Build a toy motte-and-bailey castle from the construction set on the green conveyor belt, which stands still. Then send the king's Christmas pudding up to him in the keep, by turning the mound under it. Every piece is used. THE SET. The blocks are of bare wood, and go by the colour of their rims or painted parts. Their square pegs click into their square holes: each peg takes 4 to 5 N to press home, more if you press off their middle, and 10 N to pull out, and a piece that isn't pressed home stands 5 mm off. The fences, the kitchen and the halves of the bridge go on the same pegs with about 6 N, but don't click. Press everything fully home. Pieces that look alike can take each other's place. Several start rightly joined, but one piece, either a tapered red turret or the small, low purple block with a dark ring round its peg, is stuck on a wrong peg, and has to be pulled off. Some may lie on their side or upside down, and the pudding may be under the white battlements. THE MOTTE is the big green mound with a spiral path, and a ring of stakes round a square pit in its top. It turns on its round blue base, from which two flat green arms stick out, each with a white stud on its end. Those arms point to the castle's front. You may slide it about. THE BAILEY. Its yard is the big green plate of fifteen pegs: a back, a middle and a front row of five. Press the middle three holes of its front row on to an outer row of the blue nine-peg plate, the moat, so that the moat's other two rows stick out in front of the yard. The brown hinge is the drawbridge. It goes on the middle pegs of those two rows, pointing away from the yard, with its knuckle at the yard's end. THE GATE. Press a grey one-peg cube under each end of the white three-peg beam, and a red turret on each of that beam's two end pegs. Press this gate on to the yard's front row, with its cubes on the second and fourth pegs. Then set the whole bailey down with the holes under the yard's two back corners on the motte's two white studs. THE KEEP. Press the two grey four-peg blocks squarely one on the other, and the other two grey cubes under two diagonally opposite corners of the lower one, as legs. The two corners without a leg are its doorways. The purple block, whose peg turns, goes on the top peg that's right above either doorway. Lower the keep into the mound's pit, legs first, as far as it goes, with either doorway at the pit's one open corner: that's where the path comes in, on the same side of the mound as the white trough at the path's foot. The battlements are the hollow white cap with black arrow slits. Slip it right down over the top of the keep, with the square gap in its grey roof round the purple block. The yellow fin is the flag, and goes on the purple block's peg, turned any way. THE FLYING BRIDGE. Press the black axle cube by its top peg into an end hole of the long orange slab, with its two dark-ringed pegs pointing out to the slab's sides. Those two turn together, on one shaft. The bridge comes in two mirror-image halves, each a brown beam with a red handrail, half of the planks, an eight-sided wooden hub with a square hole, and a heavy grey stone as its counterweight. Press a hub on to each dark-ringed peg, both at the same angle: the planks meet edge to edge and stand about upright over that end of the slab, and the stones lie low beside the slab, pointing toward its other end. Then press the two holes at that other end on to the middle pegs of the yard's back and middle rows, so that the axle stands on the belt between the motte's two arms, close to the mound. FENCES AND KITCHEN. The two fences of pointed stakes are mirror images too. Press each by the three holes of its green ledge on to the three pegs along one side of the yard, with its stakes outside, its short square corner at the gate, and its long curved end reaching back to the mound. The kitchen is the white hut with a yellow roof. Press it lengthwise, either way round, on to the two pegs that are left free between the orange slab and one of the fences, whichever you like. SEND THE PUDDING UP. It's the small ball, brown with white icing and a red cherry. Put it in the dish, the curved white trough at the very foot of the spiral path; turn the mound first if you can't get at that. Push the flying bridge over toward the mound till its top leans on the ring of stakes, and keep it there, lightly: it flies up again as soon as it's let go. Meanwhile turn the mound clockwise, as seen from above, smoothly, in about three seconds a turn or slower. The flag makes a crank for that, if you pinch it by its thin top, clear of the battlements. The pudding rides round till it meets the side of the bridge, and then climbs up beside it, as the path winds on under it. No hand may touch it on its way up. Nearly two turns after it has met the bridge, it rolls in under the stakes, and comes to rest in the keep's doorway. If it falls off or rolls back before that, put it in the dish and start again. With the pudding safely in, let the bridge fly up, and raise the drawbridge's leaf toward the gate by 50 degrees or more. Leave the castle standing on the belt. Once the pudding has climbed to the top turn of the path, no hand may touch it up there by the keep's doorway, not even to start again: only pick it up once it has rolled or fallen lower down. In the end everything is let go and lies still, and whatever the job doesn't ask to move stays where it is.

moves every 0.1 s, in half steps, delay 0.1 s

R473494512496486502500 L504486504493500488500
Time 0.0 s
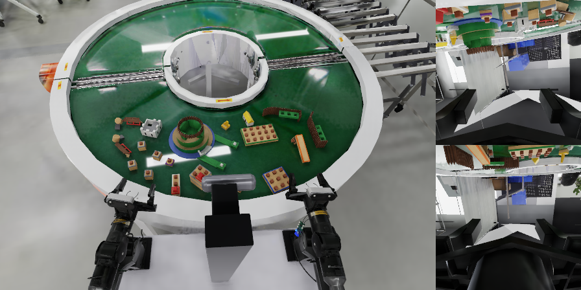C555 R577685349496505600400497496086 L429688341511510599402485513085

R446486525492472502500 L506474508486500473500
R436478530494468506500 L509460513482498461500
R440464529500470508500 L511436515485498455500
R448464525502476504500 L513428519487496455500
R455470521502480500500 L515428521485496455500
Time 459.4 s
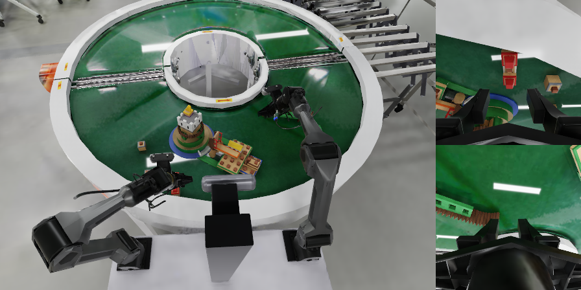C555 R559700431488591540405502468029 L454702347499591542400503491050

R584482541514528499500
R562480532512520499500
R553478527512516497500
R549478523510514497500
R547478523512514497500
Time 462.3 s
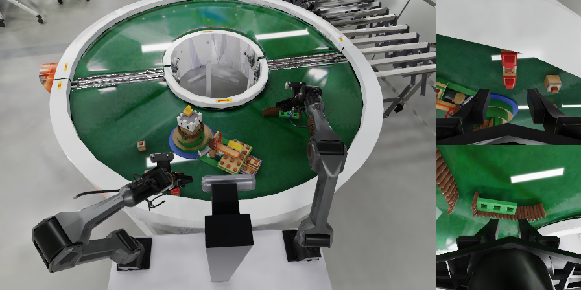C555 R582701439499588548400501496029 L454702347499591542400503491050

R521454511515504491500
R508468504508500494500
R498486498502496498500
R498484498
R498482500
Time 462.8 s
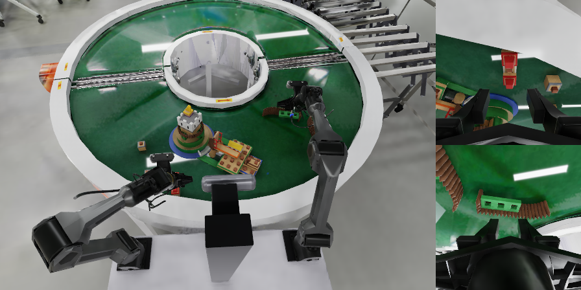C555 R583700440501587550400502497029 L454702347499591542400503491050

R500482500
R502480500
R502482500
R502482500
R502480500
R502480500
R502480500
R502480500
R502480500
R502482500
R502482500
R500484500
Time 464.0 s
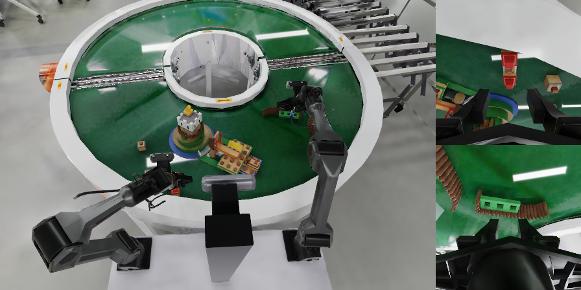C555 R583701440500587549400503496029 L454702347499591542400503491050

R500484500
R500486502
R500486502
R500486500
R500486502
R500486502
R500486502
R500486502
R500486502
R500486502
R500488502
R500490502
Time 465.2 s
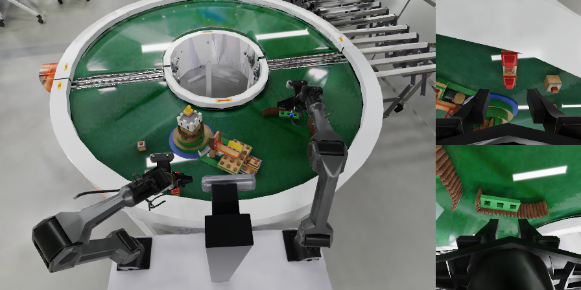C555 R583700440500587550400503496029 L454702347499591542400503491050

R500494500
hold
hold
hold
hold
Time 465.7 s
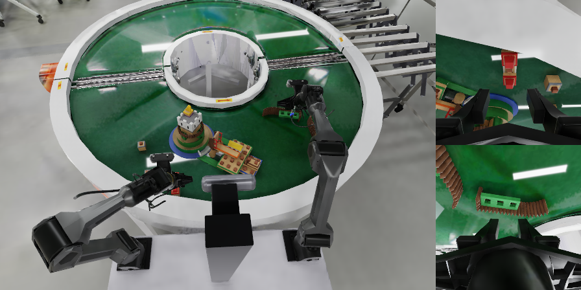C555 R583698440500586550400503496029 L454702347499591542400503491050

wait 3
R530510506500510500500
R557520511500520502500
R563522514500522502500
R573536518500524502500
R569542522502522502500
R563540522502520502500
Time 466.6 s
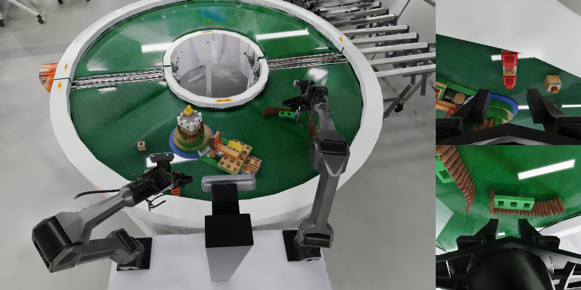C555 R593702441506587549400502507029 L454702347499591542400503491050

R545528519502514502500
R531526520502510500500
R523526521504506500500
R519530523504506500500
R519528521504506500500
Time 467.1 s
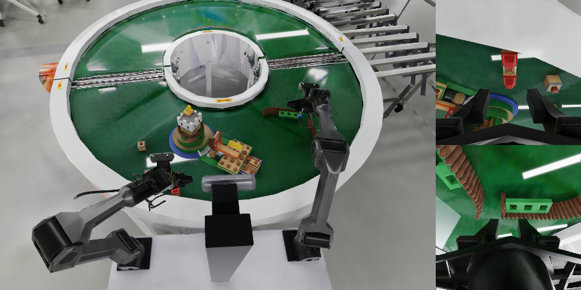C555 R598707443508587549401502513029 L454702347499591542400503491050

R517522519
R517518517
R517516515
R517516515
R517514515
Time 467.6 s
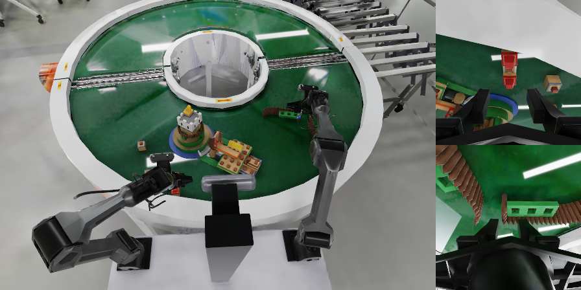C555 R599712446508587549401501514029 L454702347499591542400503491050

R515510513
R514506509
R512502507
R512500507
R512500507
R512500507
R512500507
R512502505
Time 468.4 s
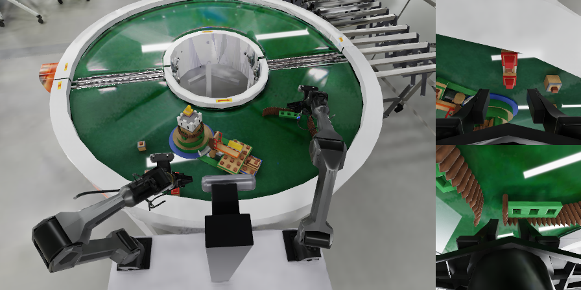C555 R599713447508587549401501514029 L454702347499591542400503491050

R512502505
R512504505
R512504505
R512502505
R512502505
R520510507502506500500
R526518509504510502500
R526516509504510502500
R520510509504508500500
R508498502502502498500
R496488500500496498500
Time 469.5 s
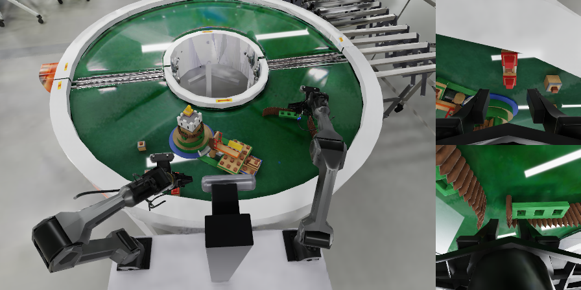C555 R601715447509586550402501517029 L454702347499591542400503491050

R496490500
R496490502
R498490502
R498490502
R500494500
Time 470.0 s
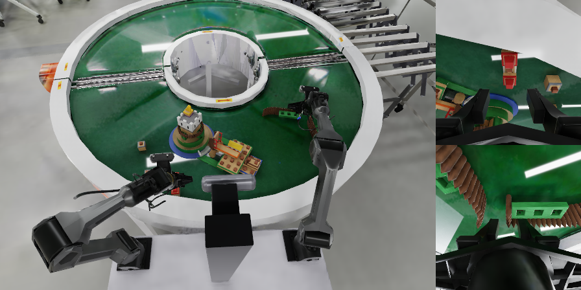C555 R601714447509586549401502516029 L454702347499591542400503491050

R500494500
R500494500
R500494500
R500494500
R500494500
R500494500
R500494500
R500494500
R500494500
R500504506
R501512510
R501518512
R501526510
R501530510
R501528512
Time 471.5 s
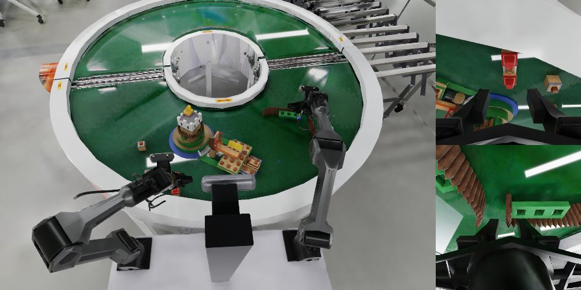C555 R601715448509586549401502515029 L454702347499591542400503491050

R501524514
R501520514
R501514512
R501508510
R501506510
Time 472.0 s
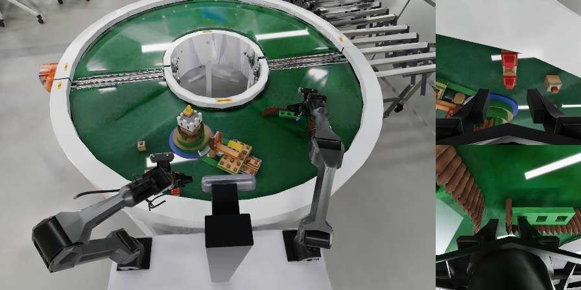C555 R601719449509587549401502515029 L454702347499591542400503491050

R502504508
R502506508
R502506508
R500506508
R500506506
R502506506
R500506506
R500506506
R502506506
R502506506
R499512512504504502500
R499516518506506504500
R499514516506506504500
R499510512504504504500
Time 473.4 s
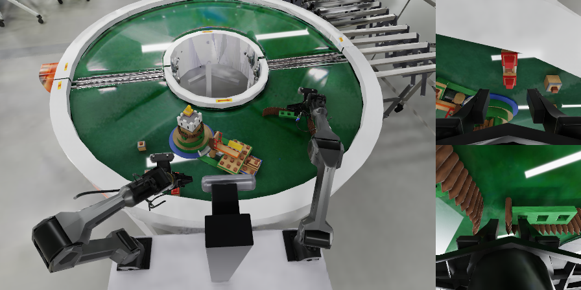C555 R601720450509586549401501517029 L454702347499591542400503491050

R500502504502500500500
R500498498498496498500
hold
hold
hold
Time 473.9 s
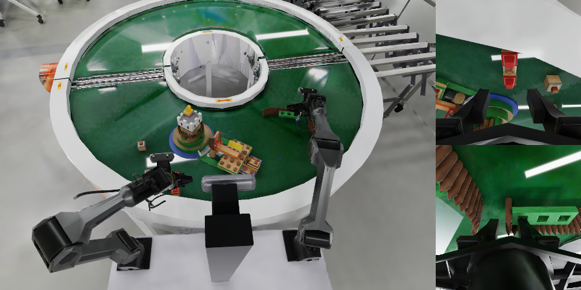C555 R601720450509586549401502516029 L454702347499591542400503491051

hold
R500500500500500500470
R500500500502500500470
R500500500500502500485
R500502500500502500492
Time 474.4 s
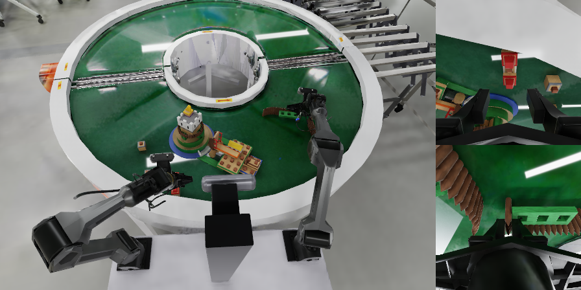C555 R601720450509587549401502515009 L454702347499591542400503491050

R500502500500502500492
R500502500500500500492
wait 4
R500456500502502500492
R498412500
R471410490500504502492
R445428481498506504492
R427456474496508504492
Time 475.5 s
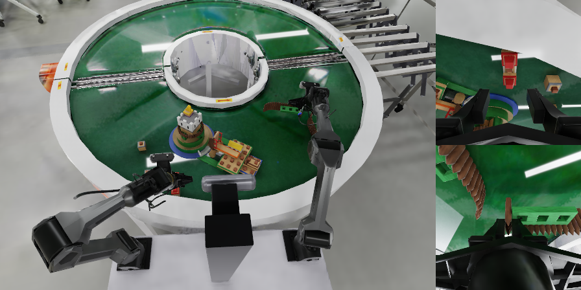C555 R600710449509587549401501516009 L454702347499591542400503491050

R418472469494510504492
R420480465494512504492
R424484464494514502492
R430484460494514502492
R435486454494514500492
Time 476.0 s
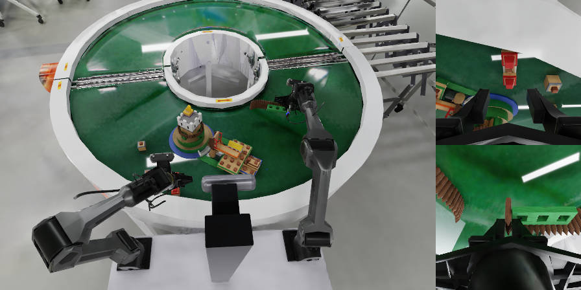C555 R582704443509589545402499521009 L454702347499591542400503491051

R435486452496514500492
R437488450496514498492
R439492446496514498492
R447494449496514496492
R468498462496510496492
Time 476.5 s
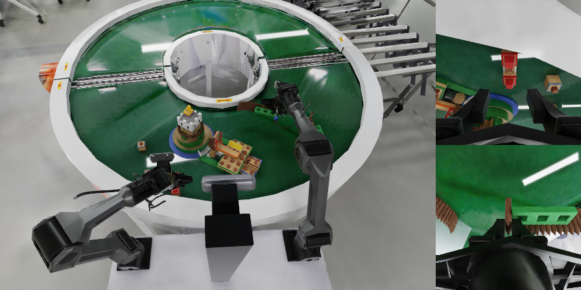C555 R566701433511590542404499529009 L454702347499591542400503491051

R478502467498510494492
R486504469498508494492
R486506469498508494492
R487504475498508494492
R491504481500506494492
